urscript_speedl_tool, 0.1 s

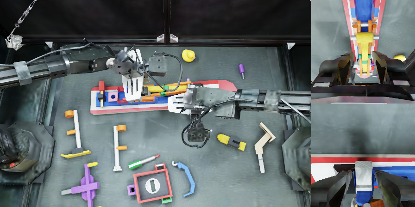R 83 800 293, -1 97 26, -100 -1 -2, 34. L -56 739 328, 40 92 3, -3 -2 100, 35. Camera 849, -4 94 35, 100 4 0

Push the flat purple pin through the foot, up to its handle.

speedl(in_tool([0.000, 0.000, 0.000, 0.00, 0.00, 0.00]), a=5) # right
rq_move(116) # right
speedl(in_tool([0.002, 0.000, 0.004, 0.01, 0.02, 0.01]), a=5) # left
rq_move(108) # left
